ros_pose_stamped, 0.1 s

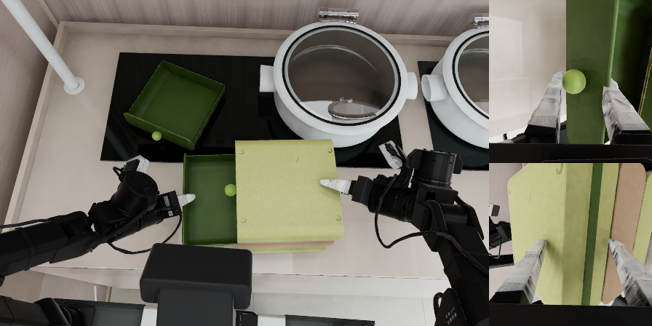R 289 -223 205, 36 75 -55, 8 -62 -78, 72. L 258 83 141, 48 -49 -73, 9 -80 59, 38. Camera 54 -50 885, 37 1 -93, 7 -100 2
right_pose: {position: {x: 0.2890, y: -0.2230, z: 0.2052}, orientation: {x: -0.880, y: 0.044, z: -0.185, w: 0.435}}
right_gripper: {position: 0.0721}
left_pose: {position: {x: 0.2581, y: 0.0830, z: 0.1405}, orientation: {x: 0.922, y: 0.120, z: 0.224, w: 0.293}}
left_gripper: {position: 0.0380}

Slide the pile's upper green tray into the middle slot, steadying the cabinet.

right_pose: {position: {x: 0.2881, y: -0.2249, z: 0.1992}, orientation: {x: -0.885, y: 0.050, z: -0.178, w: 0.428}}
right_gripper: {position: 0.0722}
left_pose: {position: {x: 0.2604, y: 0.0460, z: 0.1374}, orientation: {x: 0.924, y: 0.117, z: 0.220, w: 0.291}}
left_gripper: {position: 0.0000}
